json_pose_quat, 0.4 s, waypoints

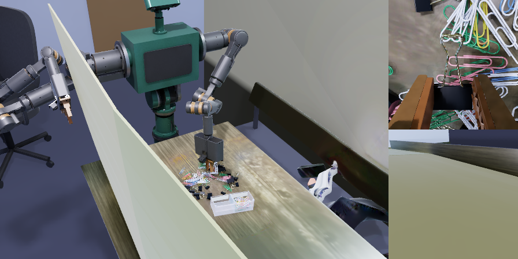R 269 -496 380, 77 2 -64, -64 2 -77, 72. L 454 13 64, 22 -6 -97, -94 -26 -20, 18. Camera 1501 -622 1108, -73 39 -56, 47 88 0
{"right": {"position": [0.269, -0.496, 0.380], "rotation": [0.308, -0.636, 0.646, -0.290], "gripper": 0.072}, "left": {"position": [0.454, 0.013, 0.064], "rotation": [0.045, -0.787, 0.606, -0.108], "gripper": 0.018}}

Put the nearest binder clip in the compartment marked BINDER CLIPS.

{"right": {"position": [0.269, -0.496, 0.381], "rotation": [0.309, -0.635, 0.646, -0.290]}, "left": {"position": [0.540, -0.004, 0.072], "rotation": [0.007, -0.890, 0.424, -0.169], "gripper": 0.014}}
